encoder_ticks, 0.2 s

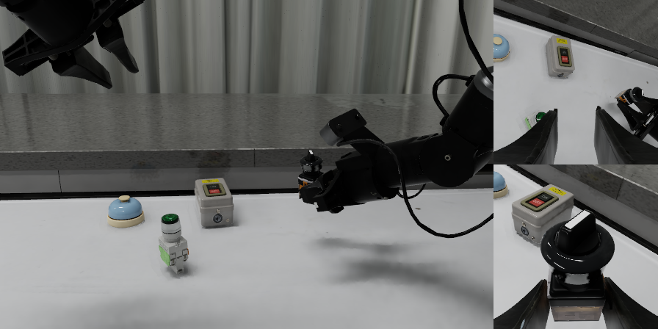R joints 23 97 -30 -19 -40 0, 348 -110 92, 75 51 -42, 61 -78 14, 31. L joints -23 56 -51 -11 42 -32, 255 143 281, 67 -39 -63, -5 -87 48, 26. Camera -252 58 339, 94 -10 -32, -11 -99 0
2305,3149,1712,1827,1588,2048,31,1791,2681,1462,1926,2523,1687,26

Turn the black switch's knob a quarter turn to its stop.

2343,3126,1686,1782,1633,2027,0,1753,2764,1367,1903,2588,1614,26
